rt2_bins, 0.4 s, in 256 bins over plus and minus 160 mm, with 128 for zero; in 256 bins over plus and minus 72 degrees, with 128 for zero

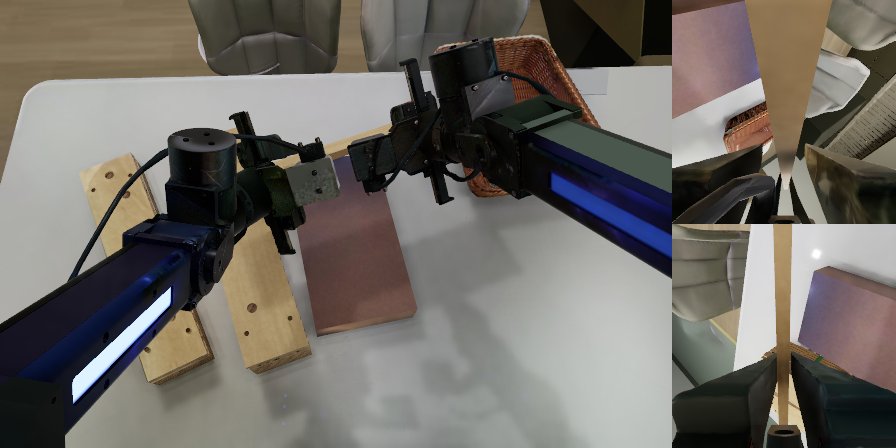R 510 -144 252, 59 23 -77, -77 -12 -63, 8. L 490 -10 250, 55 -63 -55, 77 11 63, 35. Camera 173 13 800, 38 -8 -92, -21 -98 0

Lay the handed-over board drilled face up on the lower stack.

0 128 128 128 128 128 128 255 128 128 128 128 128 128 255
